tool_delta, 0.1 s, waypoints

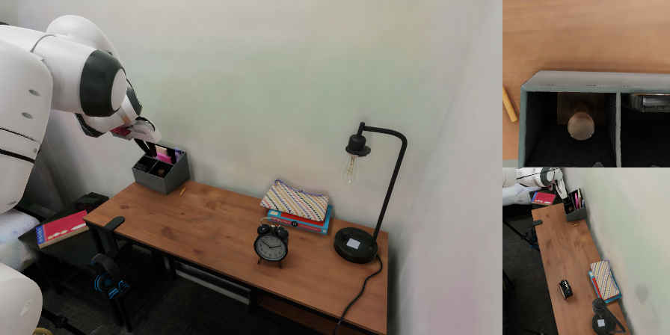R -395 490 940, 15 95 29, -88 0 47, 30. Camera 643, 0 51 86, 100 1 0

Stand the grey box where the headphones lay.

R501500519500519502498
